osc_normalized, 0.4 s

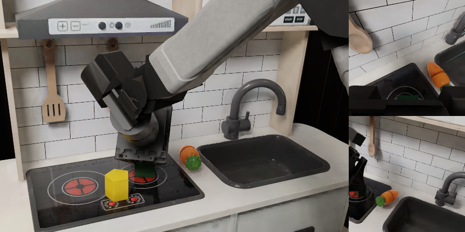R 453 129 27, 72 -41 -56, -49 -87 0, 35. Camera -121 339 358, 85 -39 -37, -40 -92 4

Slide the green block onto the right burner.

[0.000, -0.009, -0.012, -0.004, 0.004, -0.007, -0.53]
